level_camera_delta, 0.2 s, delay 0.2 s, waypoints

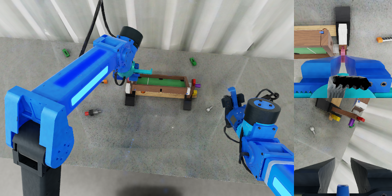R 256 565 221, 3 65 76, -33 -71 62, 31. L -68 611 339, 3 96 26, -99 0 11, 7. Camera 750, 0 92 38, 100 0 0

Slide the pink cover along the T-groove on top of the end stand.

R500501500500500501499 L500501503499500500493
